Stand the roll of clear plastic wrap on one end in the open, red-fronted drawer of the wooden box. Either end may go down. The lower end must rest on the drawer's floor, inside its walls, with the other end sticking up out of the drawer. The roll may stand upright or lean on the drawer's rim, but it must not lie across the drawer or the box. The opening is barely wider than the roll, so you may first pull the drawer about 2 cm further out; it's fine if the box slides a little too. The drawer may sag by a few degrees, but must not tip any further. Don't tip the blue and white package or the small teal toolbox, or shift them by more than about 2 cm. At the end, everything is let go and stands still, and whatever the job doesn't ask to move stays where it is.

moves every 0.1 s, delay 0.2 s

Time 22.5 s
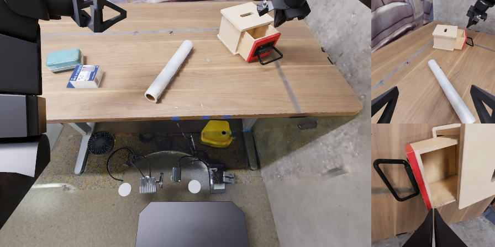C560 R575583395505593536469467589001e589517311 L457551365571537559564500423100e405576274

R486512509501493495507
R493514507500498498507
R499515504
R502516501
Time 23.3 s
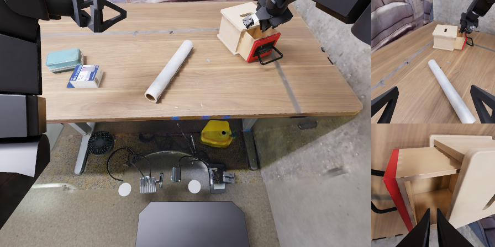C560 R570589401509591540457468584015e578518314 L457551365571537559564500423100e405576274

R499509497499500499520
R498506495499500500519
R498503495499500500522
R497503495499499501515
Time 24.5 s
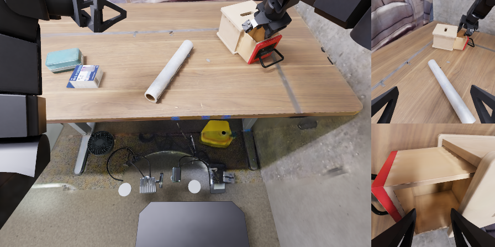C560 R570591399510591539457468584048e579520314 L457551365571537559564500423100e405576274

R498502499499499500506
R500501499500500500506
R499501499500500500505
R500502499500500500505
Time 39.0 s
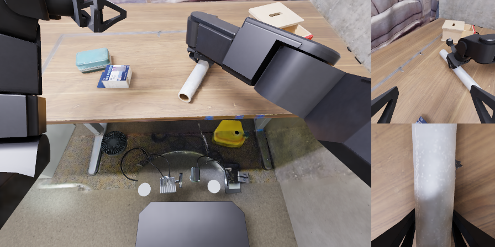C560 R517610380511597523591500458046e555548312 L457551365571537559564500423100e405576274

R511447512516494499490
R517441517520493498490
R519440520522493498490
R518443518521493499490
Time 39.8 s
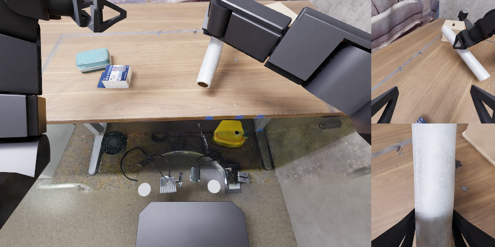C560 R529580387508578562596510475046e578545310 L457551365571537559564500423100e405576274

R524452512519494501490
R530461508517495500490
R535462508518496499490
R538462507519495499490
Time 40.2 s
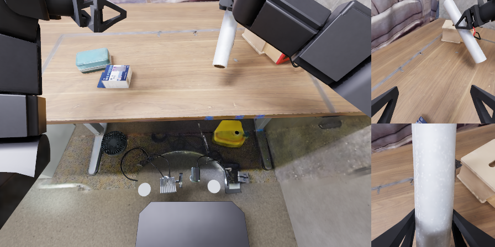C560 R539561393502558582598515487046e590546306 L457551365571537559564500423100e405576274

R541463506518495499490
R545465505518496499490
R545465505518496499490
R544467505518496500490e529506475
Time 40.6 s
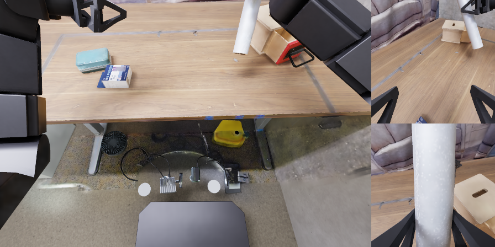C560 R553549397496534594599514499046e603548298 L457551365571537559564500423100e405576274

R545467505518496499490e526506476
R546475504516497499490
R549481505515499499490
R539488504510501500490
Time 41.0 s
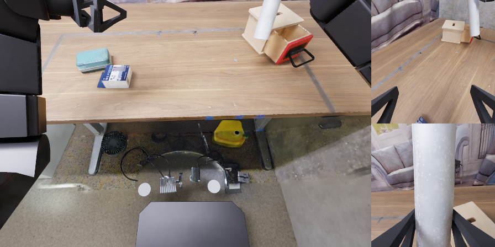C560 R568536398485507599598511514046e614550289 L457551365571537559564500423100e405576274

R538492503510500500490
R536490501514496499490
R538494501510500499490
R542498502507502499490
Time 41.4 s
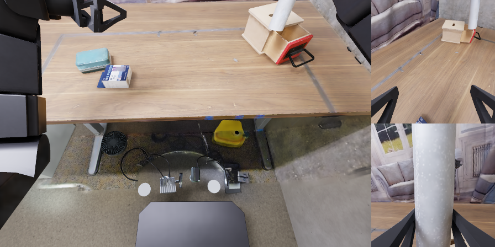C560 R577533399479490597597508522046e619550284 L457551365571537559564500423100e405576274

R530496501509499499490
R529497501508500500490
R529498501506501500490
R523498500504502499490
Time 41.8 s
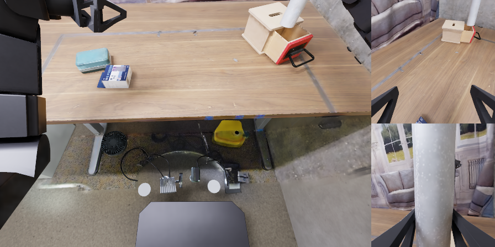C560 R587533399477480595597505524046e623550280 L457551365571537559564500423100e405576274

R519496500504502499490
R515494500505500499490
R515494500504500499490
R518494501504501499490
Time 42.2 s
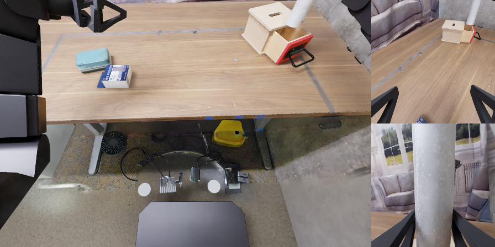C560 R592534399476474594596504526046e624550279 L457551365571537559564500423100e405576274

R517493500504501499490e501500498
R517494500504501499490e500501499
R513492500504501501490
R507498501
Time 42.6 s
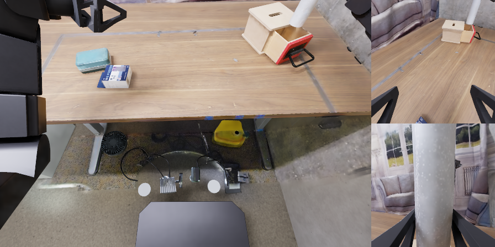C560 R597533399475470592596502527046e624550279 L457551365571537559564500423100e405576274

R503497500
R502495500
R502494500
R502494500
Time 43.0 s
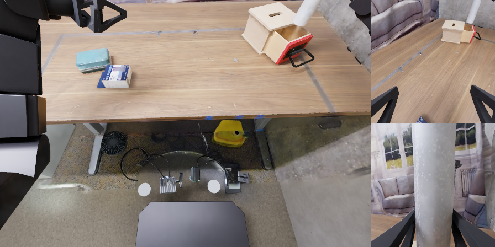C560 R598533399476470592597502526046e624550278 L457551365571537559564500423100e405576274

R501495500
R501496500
R501497500
R501498500
R500504499
R499509497
R499519496
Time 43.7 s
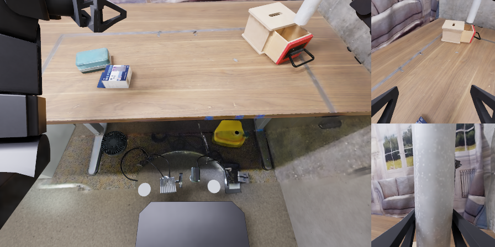C560 R598533399476469592597501526046e624551278 L457551365571537559564500423100e405576274

R498530496
R499535498
R498537499499500501490
R497539500
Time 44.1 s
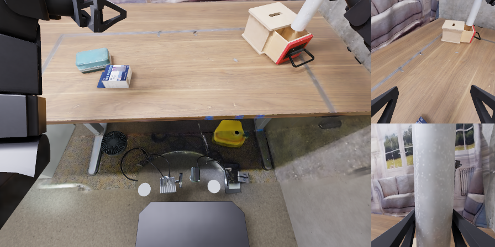C560 R599540397476467591597501525046e623553277 L457551365571537559564500423100e405576274

R495539500499499501490
R497528501
R498523501
R498518500
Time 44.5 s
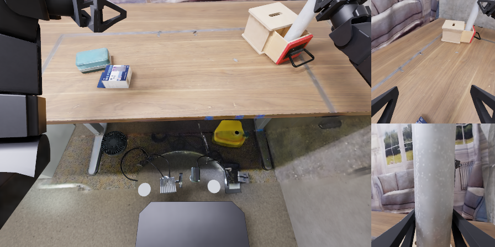C560 R599553397477467591597502525046e622557277 L457551365571537559564500423100e405576274

R496515501
R495514501
R495514500
R495515500
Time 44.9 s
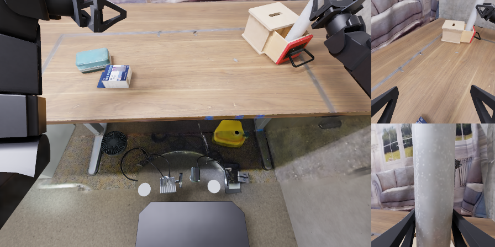C560 R600556397477465591597502525046e620558277 L457551365571537559564500423100e405576274

R495514500
R495511500
R496511500
R496511499
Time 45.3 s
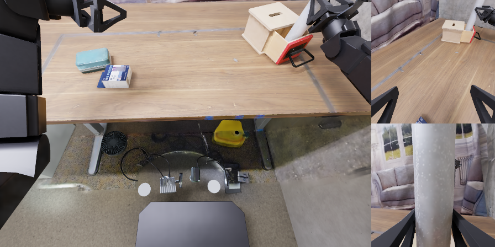C560 R600559397477466591597502525046e620559278 L457551365571537559564500423100e405576274

R496513500
R495511500
R496508500e496505500
R495505500
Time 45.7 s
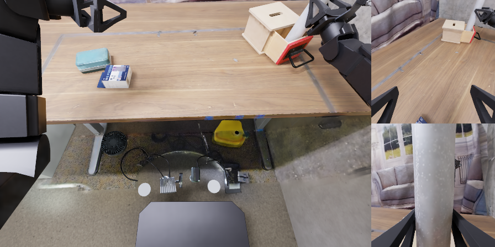C560 R600562397478466591597502525046e619560278 L457551365571537559564500423100e405576274

R497504500
R498503500
R499502500
R498502500
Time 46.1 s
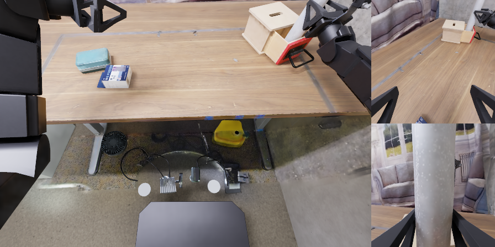C560 R599563397476467591597502526046e618561278 L457551365571537559564500423100e405576274

R498502500
hold
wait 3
R500499500500500500515
R500499500500500500515
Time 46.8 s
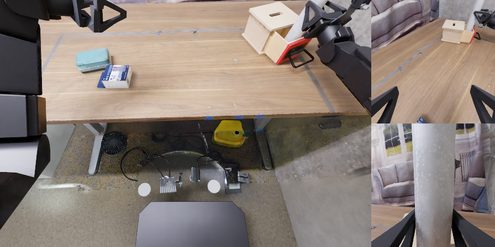C560 R599564397476467591597502526046e618561278 L457551365571537559564500423100e405576274

R500499500500500500514
hold
hold
hold
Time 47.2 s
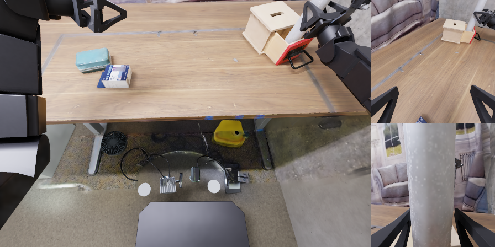C560 R599564397476467591597502526059e618561278 L457551365571537559564500423100e405576274

hold
R500499499500500500510
R500499498500500500510
R501498495500500500522
R502497493500500500517
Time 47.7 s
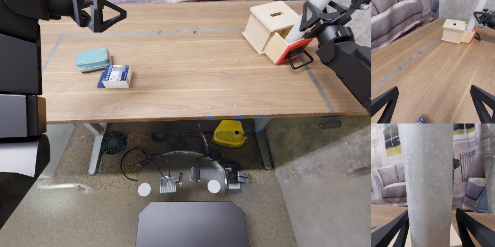C560 R599563397476467591597502526067e619561277 L457551365571537559564500423100e405576274

R505485482500500499513
R511471472500500499505
R512460465502499499507
R508457466502499499505
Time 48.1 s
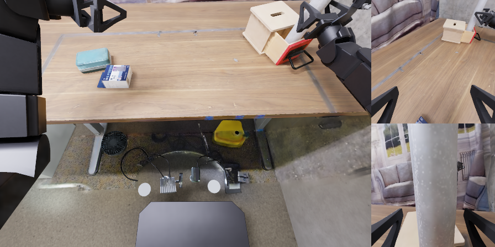C560 R600560391477468592597504525087e622561272 L457551365571537559564500423100e406576275

R501465471502498499505
R500472475502498498500
R501485486
R501493493
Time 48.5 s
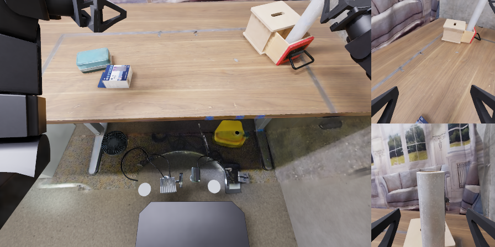C560 R603547381477467591597503526093e630558262 L457551365571537559564500423100e405576274

R501499498
hold
hold
R502499499
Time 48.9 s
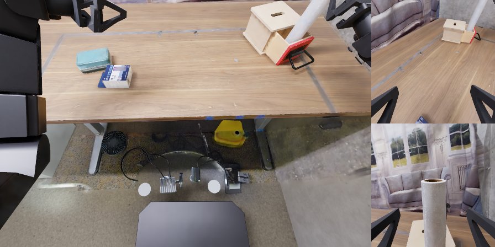C560 R602546379476466591596502527093e632557260 L457551365571537559564500423100e405576274

hold
hold
hold
hold
